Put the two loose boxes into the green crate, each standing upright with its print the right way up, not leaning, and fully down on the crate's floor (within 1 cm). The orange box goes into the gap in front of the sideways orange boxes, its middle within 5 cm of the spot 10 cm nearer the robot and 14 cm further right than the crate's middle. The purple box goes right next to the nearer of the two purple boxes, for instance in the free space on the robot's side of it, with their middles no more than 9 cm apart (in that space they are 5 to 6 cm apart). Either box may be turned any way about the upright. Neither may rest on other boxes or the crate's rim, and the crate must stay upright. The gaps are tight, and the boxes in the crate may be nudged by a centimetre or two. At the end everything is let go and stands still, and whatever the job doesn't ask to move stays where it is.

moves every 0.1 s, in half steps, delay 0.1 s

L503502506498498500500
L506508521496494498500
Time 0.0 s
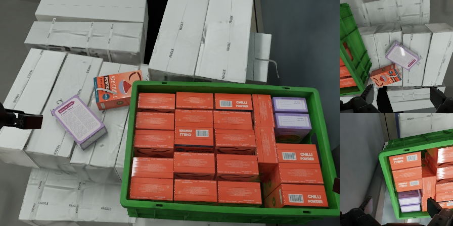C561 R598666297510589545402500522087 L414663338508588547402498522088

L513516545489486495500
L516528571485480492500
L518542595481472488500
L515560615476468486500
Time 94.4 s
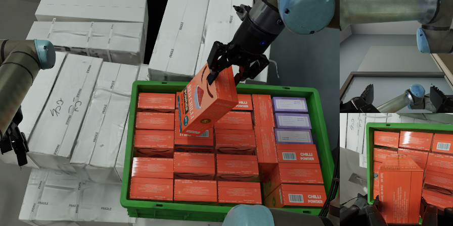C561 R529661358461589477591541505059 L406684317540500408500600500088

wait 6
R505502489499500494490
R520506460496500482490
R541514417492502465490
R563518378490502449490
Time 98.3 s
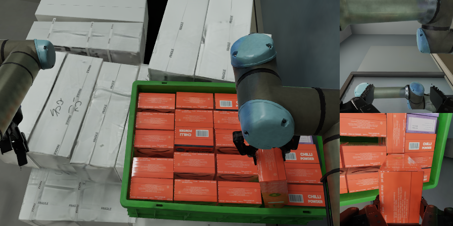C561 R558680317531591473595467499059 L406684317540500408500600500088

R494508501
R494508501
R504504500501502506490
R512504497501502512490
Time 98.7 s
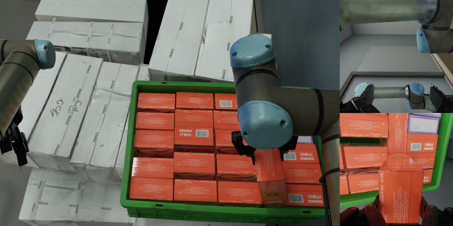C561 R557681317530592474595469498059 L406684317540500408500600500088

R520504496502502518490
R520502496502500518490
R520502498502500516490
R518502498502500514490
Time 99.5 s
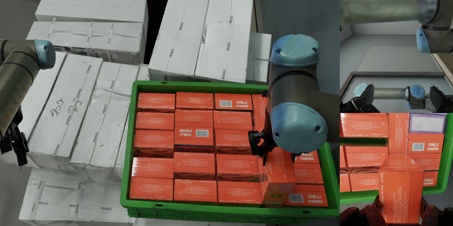C561 R564682316514596476599485497059 L406684317540500408500600500088

R508508497501500508490
R508506495503500508490
R508506497503500508490
R508506497501500508490
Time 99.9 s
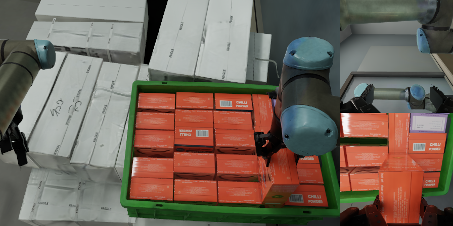C561 R565683315510597477599489497059 L406684317540500408500600500088

R506506499501500506490
R504506498501500506490
R504506498
R504504498
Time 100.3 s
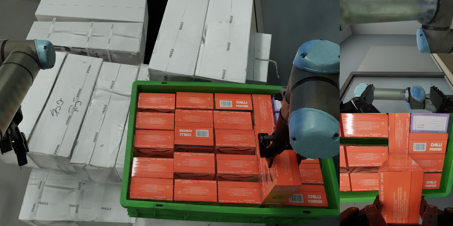C561 R567683315507597478600492497059 L406684317540500408500600500088

R502504498500500504490
R504504498
R504502498
R504502500500500504490
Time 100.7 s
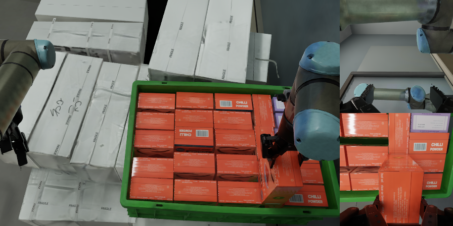C561 R567684314505597478600494497059 L406684317540500408500600500088

R504502500
R504504498500502504490
R504504498500502504490
R504504498
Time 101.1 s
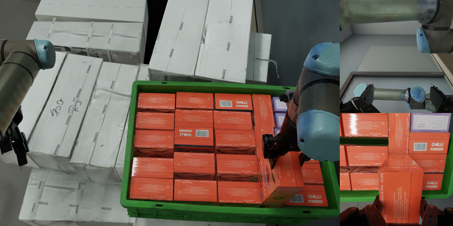C561 R568684314503598478600496496059 L406684317540500408500600500088

R504504500500500504490
R504504498500500504490
R504502500
hold
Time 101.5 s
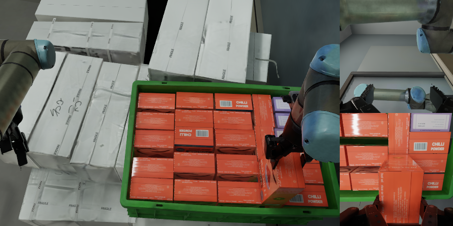C561 R569685314501598479600499496059 L406684317540500408500600500088

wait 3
R500512500
R500522500
R500532500
R500530498
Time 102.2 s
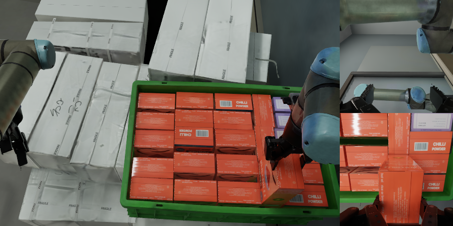C561 R569687314500598479600499496059 L406684317540500408500600500088

R502532498
R502530498
R502530500
R500530498
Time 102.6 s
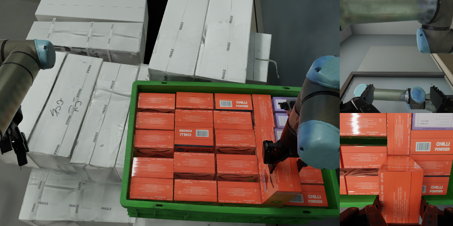C561 R569693314500598479600499496059 L406684317540500408500600500088

R500532498
R500532498
R500530500
R500530500
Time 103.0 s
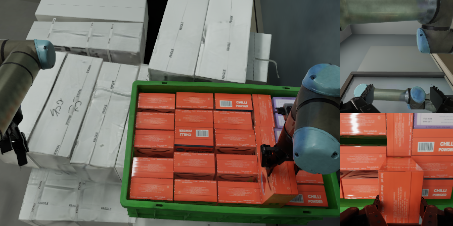C561 R569698314500598479600499496059 L406684317540500408500600500088

R500532500
R500534500
R500534500
R500532500
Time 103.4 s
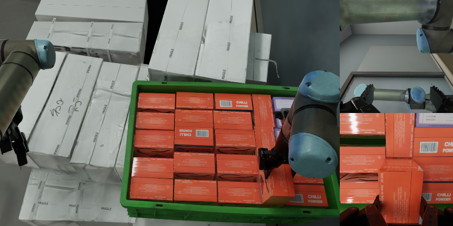C561 R569704314500598479600499496059 L406684317540500408500600500088

R500532500
R500532500
R500522500
R500520498
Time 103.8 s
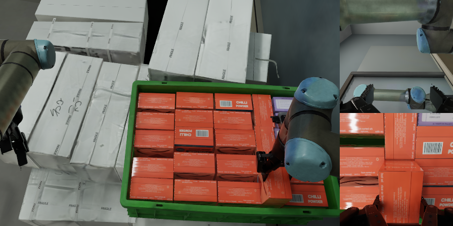C561 R569709314500598479600499496059 L406684317540500408500600500088

R500520500
R500522498
R500520500
R500518498
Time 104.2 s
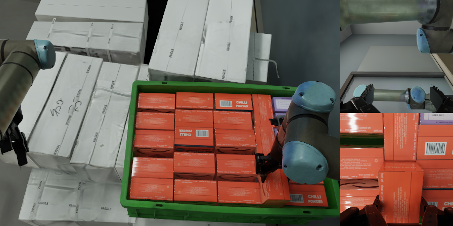C561 R569712314500598479600499496059 L406684317540500408500600500088

R500518500
R500516500
R500516500
R500514500
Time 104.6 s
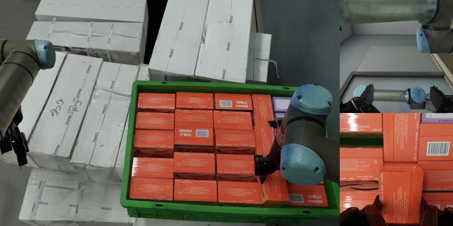C561 R569714314500598479600499496059 L406684317540500408500600500088

R500514498
R500512500
R500512498
R500510500
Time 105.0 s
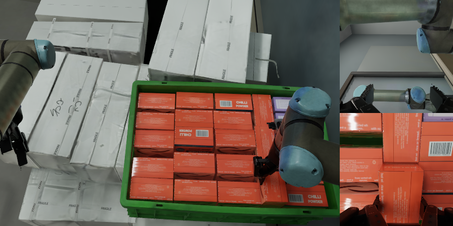C561 R569716314500598479600499496059 L406684317540500408500600500088

R500508498
R500508500
R500508500
R500508500
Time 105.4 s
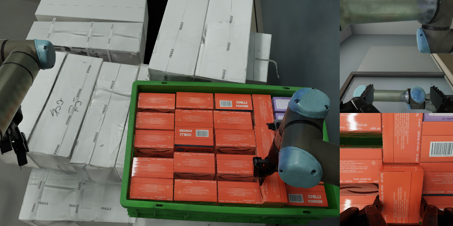C561 R569717314500598479600499496059 L406684317540500408500600500088

R500508500
R500508498
R500508498
R500508498
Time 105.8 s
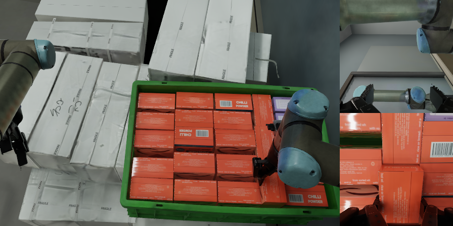C561 R569718314500598479600499496059 L406684317540500408500600500088

R500508500
R500508500
R500508500
R500508500
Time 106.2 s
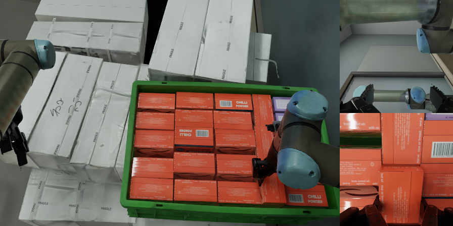C561 R569719314500598479600499496059 L406684317540500408500600500088

R500506500
hold
hold
hold
R500502498500500500516
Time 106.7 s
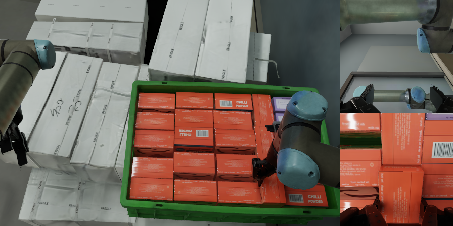C561 R569720314500598479600499496059 L406684317540500408500600500088

R500500498500500500516
R500500500500500500516
R502498500500500500511
hold
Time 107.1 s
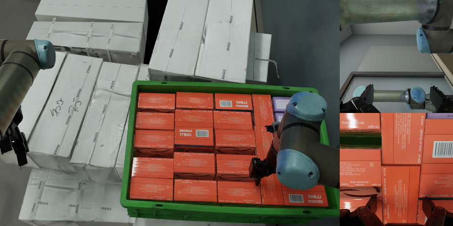C561 R569720314500598479600499496075 L406684317540500408500600500088

hold
hold
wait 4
R500488500500500500513
R500476500500500500513
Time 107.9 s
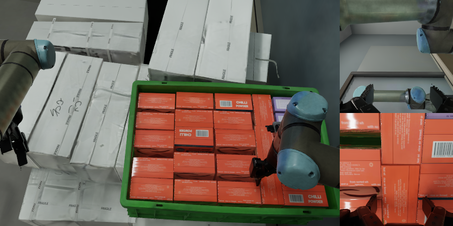C561 R569720314500598479600499496075 L406684317540500408500600500088

R500466500500500500512
R500466500
R500478500
R500490500
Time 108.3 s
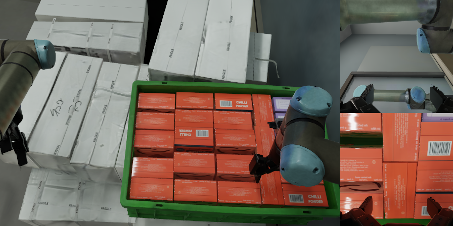C561 R569714314500598479600499496087 L406684317540500408500600500088

hold
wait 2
R492484501
R474440503
R450388503
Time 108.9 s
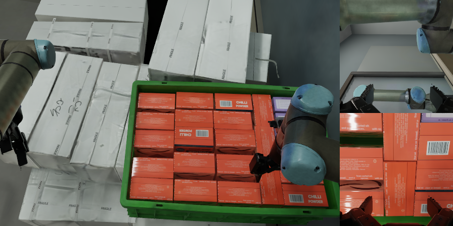C561 R568711314500598478600499496087 L406684317540500408500600500088

R433354495
R430358485
R448398484
R475452491
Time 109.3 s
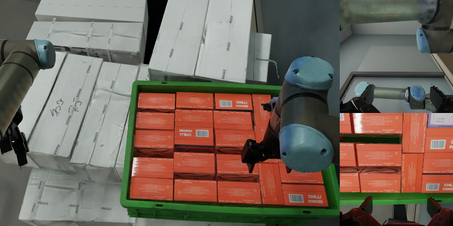C561 R557686312500598479600499496087 L406684317540500408500600500088

R494488497
hold
hold
hold
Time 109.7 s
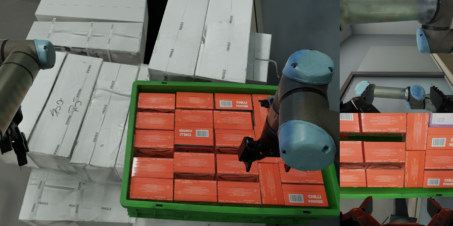C561 R556685312500598479600499496087 L406684317540500408500600500088

hold
hold
hold
hold
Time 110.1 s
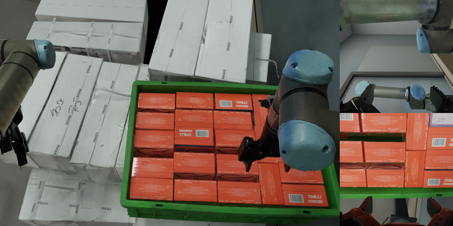C561 R556685312500598479600499496087 L406684317540500408500600500088

hold
hold
hold
hold
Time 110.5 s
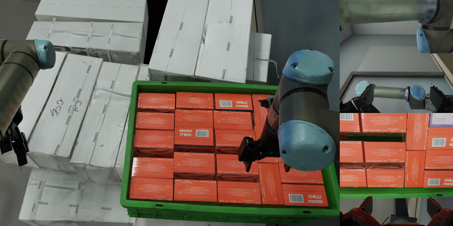C561 R556685312500598479600499496087 L406684317540500408500600500088

hold
hold
hold
hold
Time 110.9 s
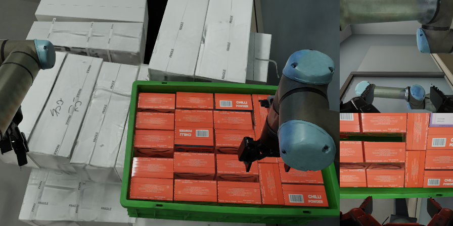C561 R556685312500598479600499496087 L406684317540500408500600500088

done
